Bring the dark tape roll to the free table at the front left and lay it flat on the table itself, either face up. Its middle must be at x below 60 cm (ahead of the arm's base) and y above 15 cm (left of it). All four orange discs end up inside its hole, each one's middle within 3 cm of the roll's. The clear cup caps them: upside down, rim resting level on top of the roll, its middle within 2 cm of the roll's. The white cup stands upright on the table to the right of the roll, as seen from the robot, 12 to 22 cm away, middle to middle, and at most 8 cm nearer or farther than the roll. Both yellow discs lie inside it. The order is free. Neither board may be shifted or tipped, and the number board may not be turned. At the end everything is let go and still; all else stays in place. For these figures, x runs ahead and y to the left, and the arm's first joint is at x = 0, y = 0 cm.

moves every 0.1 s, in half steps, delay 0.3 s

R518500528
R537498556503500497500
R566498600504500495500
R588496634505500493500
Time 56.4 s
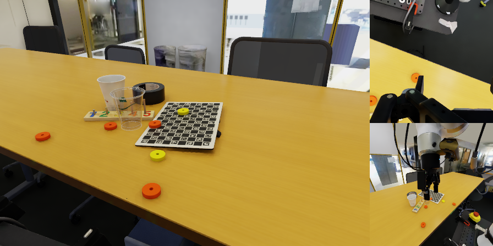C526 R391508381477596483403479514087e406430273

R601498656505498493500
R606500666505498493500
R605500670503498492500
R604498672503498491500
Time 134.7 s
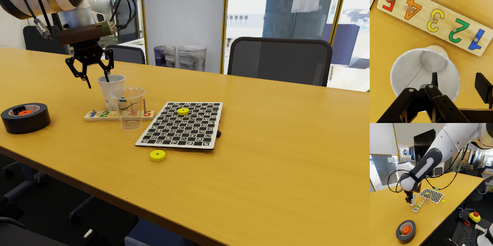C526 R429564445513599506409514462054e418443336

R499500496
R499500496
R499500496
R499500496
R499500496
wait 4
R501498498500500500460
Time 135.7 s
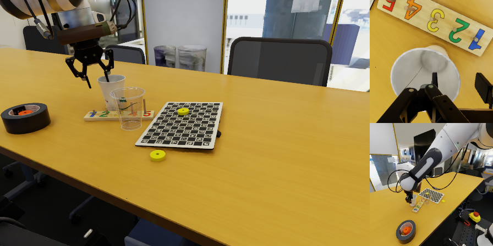C526 R429564445513599505409514462054e418443336

R501498498500500500460
R501498498500500500460
R501498498500500500460
R500498500500500500467
R500498500500500500476
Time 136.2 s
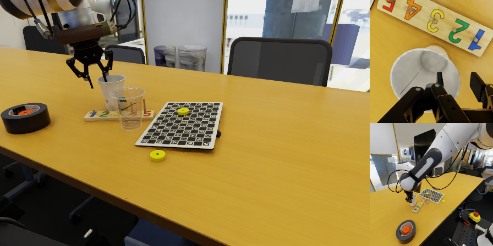C526 R429564445513599505409514462037e418443336

R500498500500500500485
R501500498500500500494
R499500497500500500495
R499500497500500500495
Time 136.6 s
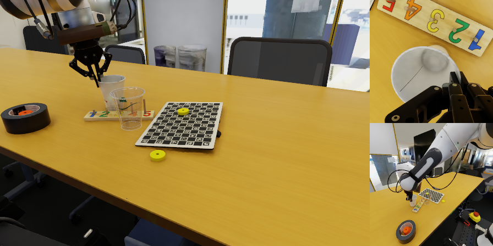C526 R429564445513599505409514462006e418443336

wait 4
R499474497
R499448497
R492406482
R484374467
R464384423
R448410385
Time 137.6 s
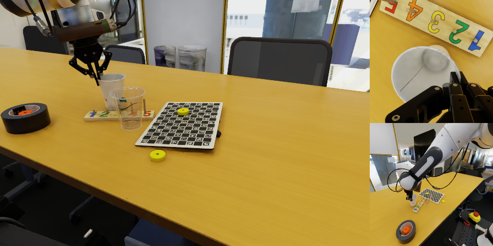C526 R429561444514599505409515462005e418442334

R438454354
R436482341
R443506345
R448516360505502504495
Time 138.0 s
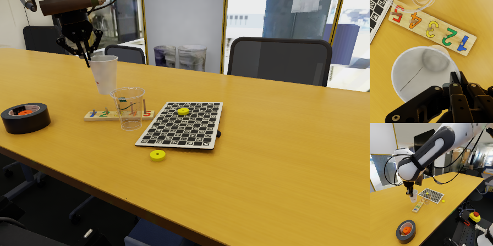C526 R425545437515599505409515462005e415436323

R457536389507504505495
R464552412507504505495
R477564447508504503495
R484570473507504505495
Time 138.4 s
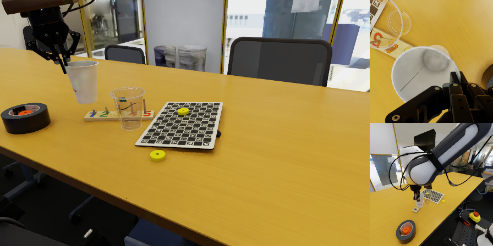C526 R418545418514599502409514460005e412430308

R489566494508502503495
R494560506506502502495
R498550512506502502495
R498542516
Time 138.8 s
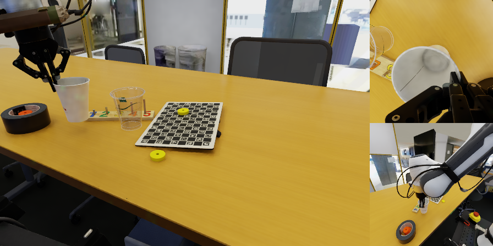C526 R414555405513599503409513461005e410429302

R500528517506502500495
R503516516506502500495
R503508516
R503504514
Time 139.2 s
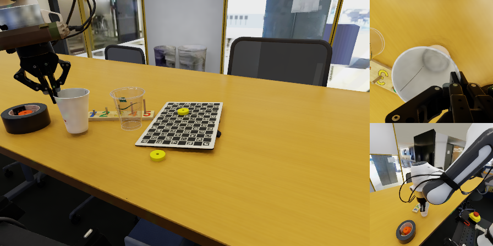C526 R413562405513599503409513461005e411430305

R503504514
R503504514
R504504512
R502504507
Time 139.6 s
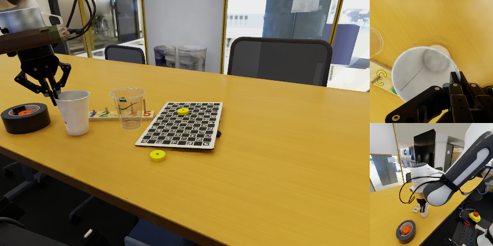C526 R413563405513599504409513461005e411430306

R499502504
hold
hold
hold
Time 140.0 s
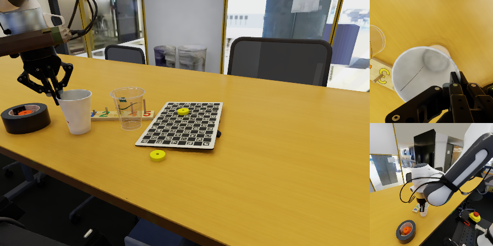C526 R414563406513599506409514462005e411430307

hold
hold
hold
R502500501500500500540
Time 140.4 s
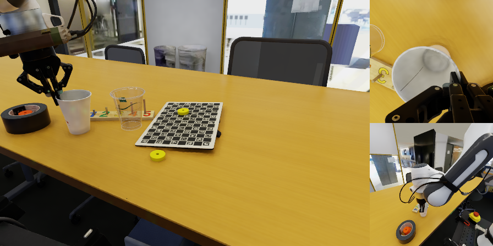C526 R413563406513599506409514462005e411430307

R500500500500500500540
R500500500500500500540
R500500500500500500532
R500500500500500500523
R500500500500500500514
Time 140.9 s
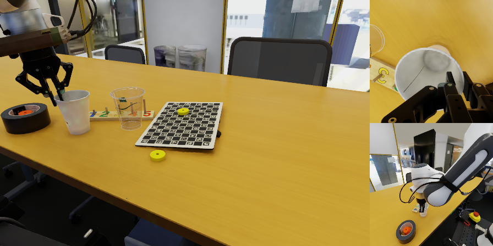C526 R413563406513599506409514462020e411430307

R500500500500500500506
hold
hold
hold
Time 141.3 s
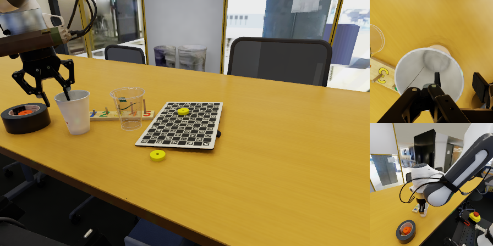C526 R413563406513599506409514462048e411430307

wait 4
R500464500
R500428500
R533400484499504502500
R562382465496508505500
R605402438495512507500
R637430422497516509500
R652462410496516511500
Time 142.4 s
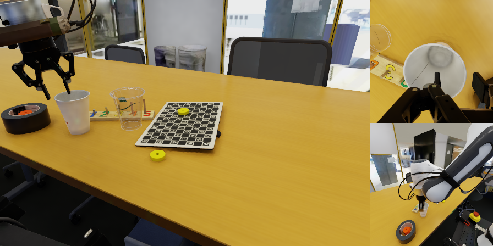C526 R415556407513599506408515464047e411429303

R653484400497516514500
R647496400497516514500
R643502403497516514500
R638516407497516514500
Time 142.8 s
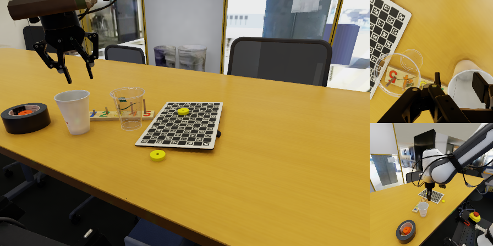C526 R437546399512599504405513473047e411428291

R634530410499516515500
R622564421499516515500
R611594434499516515500
R577624458500514513500
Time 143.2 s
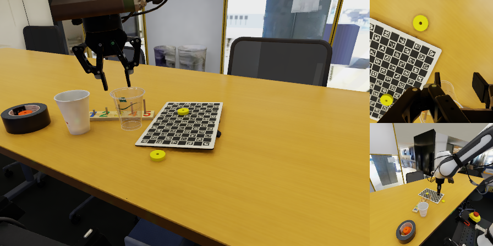C526 R462547385508600502402508484047e414428288

R549640477498512512500
R521628495499506508500
R508610503500502506500
R502570505
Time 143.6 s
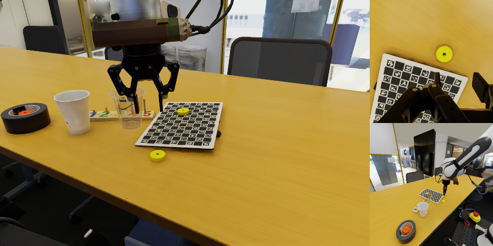C526 R478559375503600501400503494047e419429293

R501536504
R500510506
R499498508
R500496506
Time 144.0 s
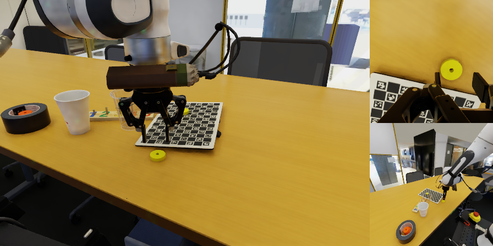C526 R480574374501600499400501497047e425431306

R501496504
hold
hold
hold
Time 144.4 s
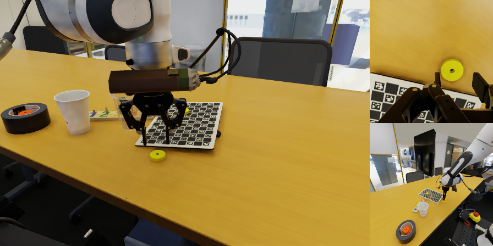C526 R480575374500600500400500496047e426431307

hold
hold
R498522499498500499506
R498544499498500499506
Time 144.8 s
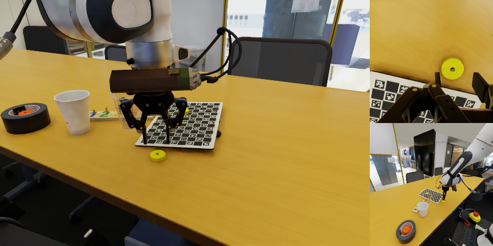C526 R480575375500600501400500495047e426431307

R498556499
R498564499
R499550497
R500534500
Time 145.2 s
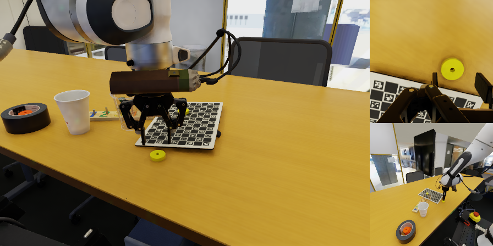C526 R480577375500600501400500495054e426432308

R499518502
R499510504
R499506504
R499506504
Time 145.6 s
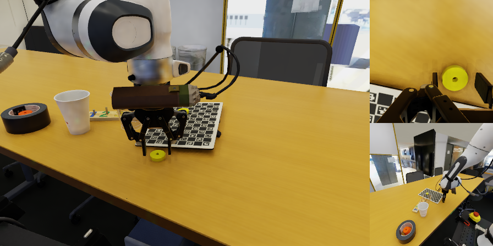C526 R480583374500600500400500496054e428434313

R499506504
R499506502
R500506500
hold
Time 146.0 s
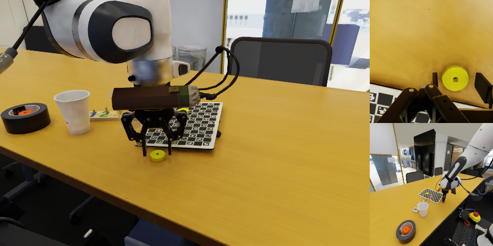C526 R480583374500600500400500495054e428434314

hold
hold
hold
hold
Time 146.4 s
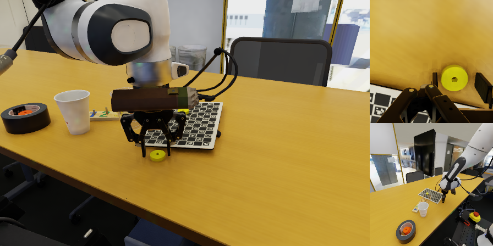C526 R480584375500600500400500495054e428434315

hold
hold
hold
hold
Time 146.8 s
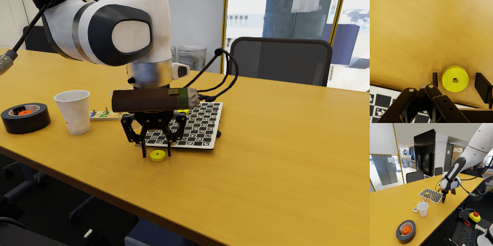C526 R480584374500600500400500495054e429434315

R500498500499500502460
R500498500499500502460
R498498499499500502460
R498500499499500502460
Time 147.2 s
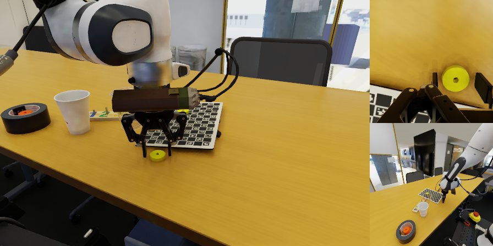C526 R480584375500600500400500495052e429434315

R496500499499500502466
R496500499499500502466
R497500497499500502466
hold
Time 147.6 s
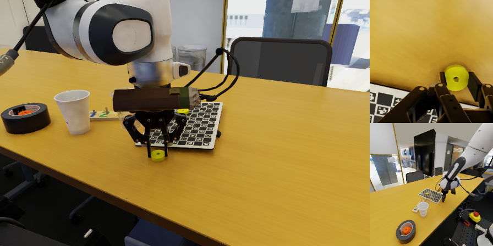C526 R480584375500600500400500495035e429434315

hold
hold
hold
R498466499
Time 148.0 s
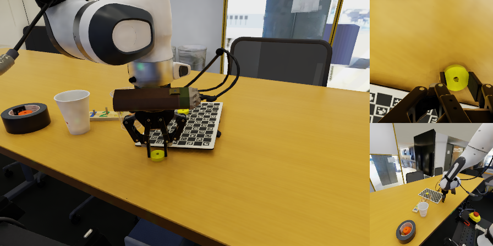C526 R480584375500600500400500495035e429434314

R498430499
R497378503
R496334505
R485310507502502494490
R476302508502504494490
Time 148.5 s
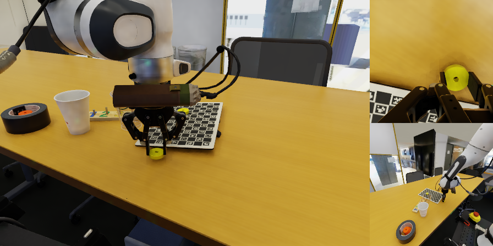C526 R479581375498600499400498495035e427433311

R453312517502504494490
R437324528502504494490
R411354546500504494490
R393378561500504494490
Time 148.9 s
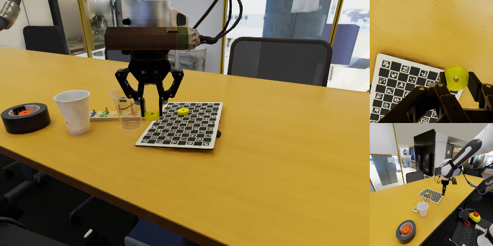C526 R478559377497600499400497493035e421429297

R375418576498506493490
R362450586499506496490
R356480593499506497490
R355496596499506497490
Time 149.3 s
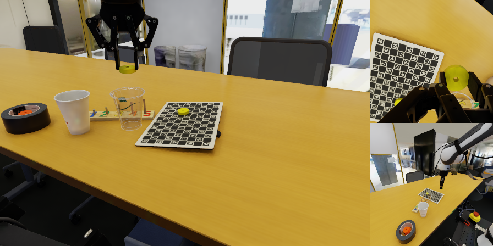C526 R464533384498600501400498493035e412428284

R358510600498508499490
R359520602498508499490
R390552588500508500490
R418582575500508500490
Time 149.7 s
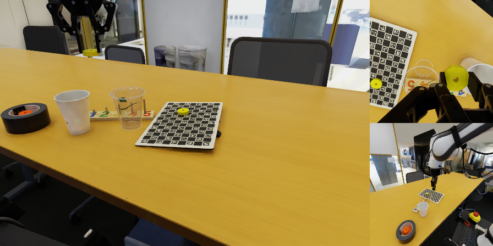C526 R442528396500600501400500492035e410428285

R458612551503508499490
R483626534503508499490
R496628522503506499490
R500622513503506499490
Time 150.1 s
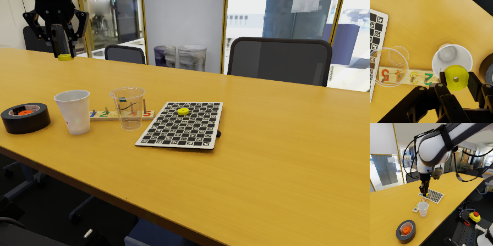C526 R425533406500600499400500492035e410428293

R501606509503506497490
R502594507504506495490
R504580508504506495490
R504570506504504495490
